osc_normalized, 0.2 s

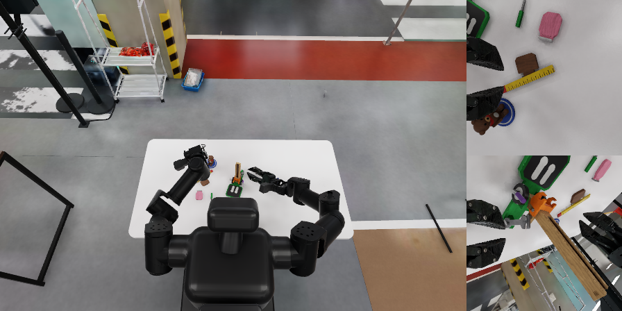R 557 -96 57, 60 72 -34, 63 -18 75, 17. L 541 150 71, 12 -16 -98, 94 33 7, 28. Camera -189 -4 1384, 54 0 -84, 1 -100 1

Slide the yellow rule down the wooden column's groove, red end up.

[0.000, 0.000, 0.000, 0.000, 0.000, 0.000, 0.66, 0.065, -0.022, 0.016, -0.064, 0.034, 0.208, 0.40]
